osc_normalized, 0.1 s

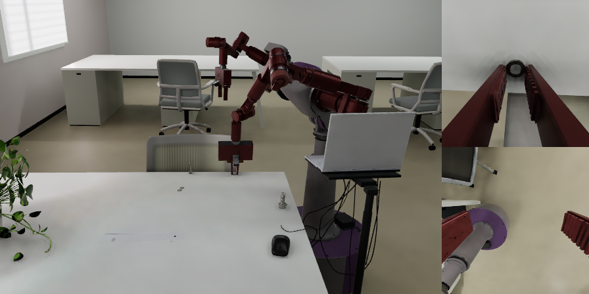R 289 -415 283, 2 3 -100, -5 -100 -3, 92. L 389 24 14, -3 -14 -99, 96 -28 1, 18. Camera 1087 1738 816, -32 -88 -34, -94 34 0

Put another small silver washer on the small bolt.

[0.000, 0.000, 0.000, 0.000, 0.000, 0.000, -1.00, 0.011, -0.007, 0.056, -0.004, -0.003, 0.003, 0.80]
